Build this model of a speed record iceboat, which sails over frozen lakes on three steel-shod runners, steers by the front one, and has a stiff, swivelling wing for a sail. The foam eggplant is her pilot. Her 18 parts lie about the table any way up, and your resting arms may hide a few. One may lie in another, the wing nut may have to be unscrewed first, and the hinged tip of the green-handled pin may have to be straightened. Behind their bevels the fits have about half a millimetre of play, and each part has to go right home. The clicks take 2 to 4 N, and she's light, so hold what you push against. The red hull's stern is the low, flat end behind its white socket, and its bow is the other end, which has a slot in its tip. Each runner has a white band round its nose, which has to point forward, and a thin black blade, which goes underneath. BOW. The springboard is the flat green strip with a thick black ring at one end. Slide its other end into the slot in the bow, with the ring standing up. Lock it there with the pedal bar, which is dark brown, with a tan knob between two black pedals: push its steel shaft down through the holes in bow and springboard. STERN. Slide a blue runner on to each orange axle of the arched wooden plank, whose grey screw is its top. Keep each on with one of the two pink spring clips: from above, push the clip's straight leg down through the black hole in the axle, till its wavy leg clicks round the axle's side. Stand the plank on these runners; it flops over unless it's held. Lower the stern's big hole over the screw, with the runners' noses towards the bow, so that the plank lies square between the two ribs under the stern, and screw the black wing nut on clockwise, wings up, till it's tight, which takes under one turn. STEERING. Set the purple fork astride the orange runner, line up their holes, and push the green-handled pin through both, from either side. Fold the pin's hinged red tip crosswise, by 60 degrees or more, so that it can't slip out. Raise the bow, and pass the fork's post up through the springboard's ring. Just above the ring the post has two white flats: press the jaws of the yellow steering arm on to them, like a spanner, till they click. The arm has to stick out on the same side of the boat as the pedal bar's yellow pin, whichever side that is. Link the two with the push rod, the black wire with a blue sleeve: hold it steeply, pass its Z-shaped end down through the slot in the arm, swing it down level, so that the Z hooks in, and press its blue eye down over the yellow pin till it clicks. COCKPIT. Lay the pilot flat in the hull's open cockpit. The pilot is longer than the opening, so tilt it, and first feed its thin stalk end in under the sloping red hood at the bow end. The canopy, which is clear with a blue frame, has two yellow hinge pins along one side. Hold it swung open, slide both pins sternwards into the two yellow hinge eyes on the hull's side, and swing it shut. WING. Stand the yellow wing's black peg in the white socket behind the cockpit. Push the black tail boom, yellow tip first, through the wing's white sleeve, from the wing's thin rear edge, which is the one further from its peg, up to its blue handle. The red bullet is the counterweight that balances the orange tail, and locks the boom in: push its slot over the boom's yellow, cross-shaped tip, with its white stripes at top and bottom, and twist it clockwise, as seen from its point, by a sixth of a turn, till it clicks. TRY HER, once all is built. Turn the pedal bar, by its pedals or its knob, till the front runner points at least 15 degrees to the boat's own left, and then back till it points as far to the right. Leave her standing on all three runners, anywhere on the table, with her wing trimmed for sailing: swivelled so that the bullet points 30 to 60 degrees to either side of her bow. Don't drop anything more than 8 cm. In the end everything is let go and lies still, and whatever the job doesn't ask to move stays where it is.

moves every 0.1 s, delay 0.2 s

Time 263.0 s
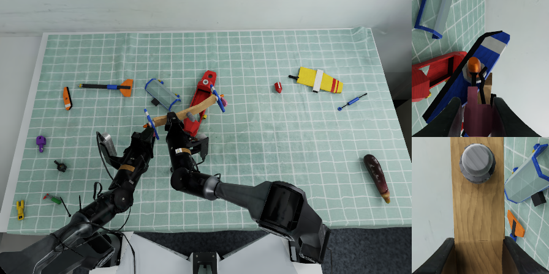C569 R473690340476530592499595468030 L461683325526534590501406535020

hold
L498501502
L497501504
L495502506
L494503507
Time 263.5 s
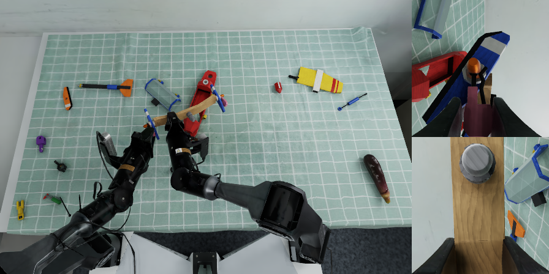C569 R474690340477530592499595468030 L461683325527534590501406535020

L494502506
L495502506
L495502506
L497501504
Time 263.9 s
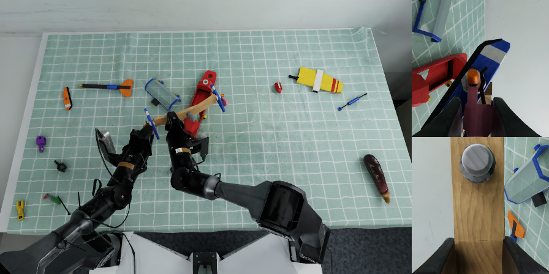C569 R473690340476530592499595468030 L460684327526534590502406535020

L496501503
L496501502
L496501502
L495501502
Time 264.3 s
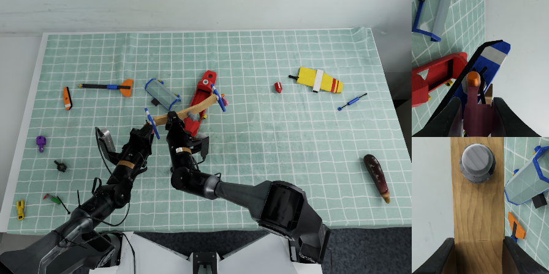C569 R474690341477530592499595468030 L460684328528534590502406535020

L496501502
L496501502
L496501502
L496501502
L496500502
L496500502
L497500501
L497499501
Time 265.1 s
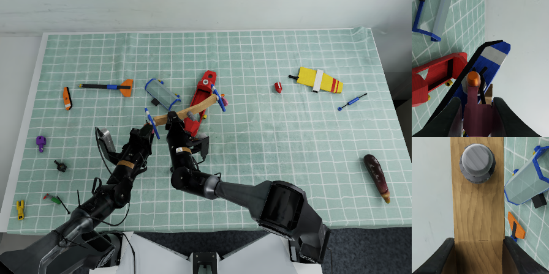C569 R474690341477531592499595468030 L460684328528534590502406535020

L497499501
L497499501
L498500501
L498500501
L498499501
L498499501
L498499501
L498499501
L499499500
L499500500499500500500
L499500500499500500517
L500501500499500500517
L503500498500501500509
R503500503 L509500496500504500500
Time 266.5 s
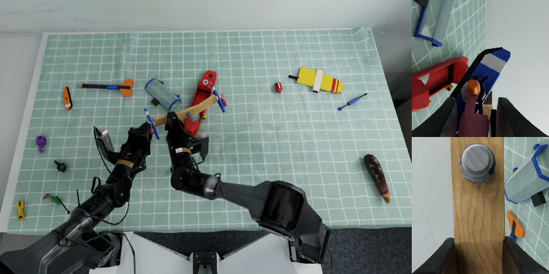C569 R473690340476531592499595468030 L457685329523535591500407536035

R503499503 L510500495499504500500
R503499503 L508500496499504500500
R503500503 L506501497499503500500
R503500502 L503500498
